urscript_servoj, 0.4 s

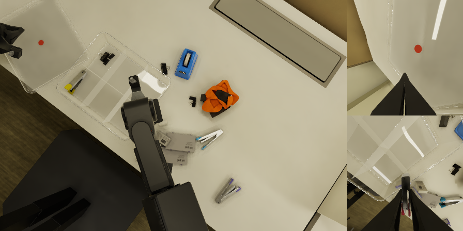R joints -60 30 82 -87 -67 -7 77, 449 -110 93, 2 6 -100, 77 -63 -2, 17. L joints 7 -53 -21 92 -26 -35 -17, 431 412 53, 70 1 -71, -71 0 -70, 0. Camera 432 -232 832, 10 7 -99, 60 -80 0
servoj([-1.0465, 0.5239, 1.4386, -1.5209, -1.1618, -0.1189, 1.3519]) # right
rq_move(212) # right
servoj([0.1155, -0.9253, -0.3687, 1.6030, -0.4478, -0.6042, -0.2989]) # left
rq_move(255) # left

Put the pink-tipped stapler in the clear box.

servoj([-1.0675, 0.3595, 1.4934, -1.5764, -1.1861, -0.5493, 1.3762]) # right
rq_move(247) # right
